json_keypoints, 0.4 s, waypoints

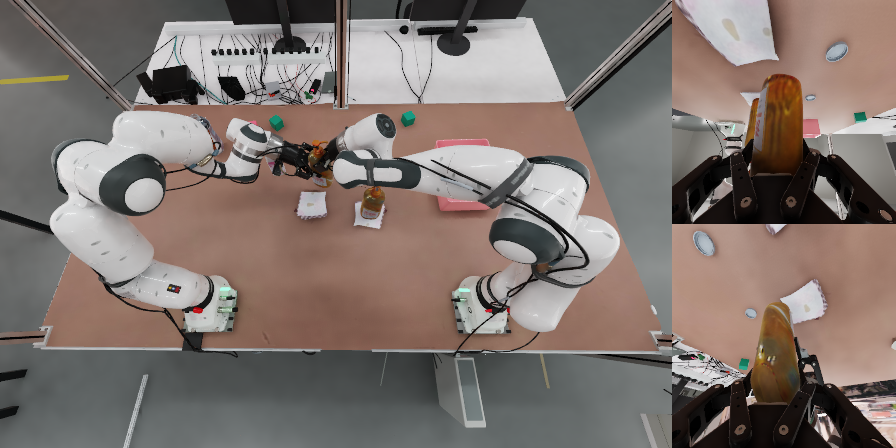R 467 90 257, 25 56 -79, -91 42 1, 69. L 468 86 198, -12 -85 -52, 99 -13 -2, 72. Camera -96 14 1051, 36 1 -93, 0 -100 -1
{"right": {"points": [436.6, 22.3, 351.8, 507.5, 70.9, 256.8, 426.7, 108.7, 257.8]}, "left": {"points": [481.7, 187.2, 260.0, 513.3, 79.8, 196.9, 422.0, 91.4, 198.7]}}

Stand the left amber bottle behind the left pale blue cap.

{"right": {"points": [509.2, 15.4, 371.1, 567.4, 67.1, 276.6, 525.3, 91.4, 276.5]}, "left": {"points": [569.6, 182.0, 277.5, 573.9, 74.7, 218.0, 522.6, 85.3, 218.1]}}
